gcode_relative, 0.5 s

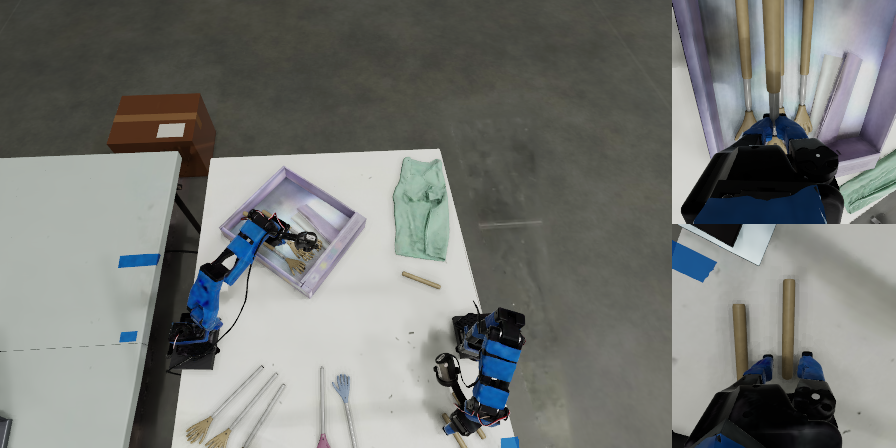R -186 -260 31, -16 6 -98, -49 86 14, 31. L 243 136 87, 21 -17 -96, 79 -55 27, 8. Camera -162 14 911, 47 -1 -88, 0 -100 1

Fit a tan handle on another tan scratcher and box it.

T1 G91 G1 X-1.7 Y-1.4 Z0.4 A-0.2 B-0.5 C0.0 S32.0
T2 G91 G1 X-0.7 Y1.2 Z-2.3 A0.0 B0.1 C0.3 S0.0
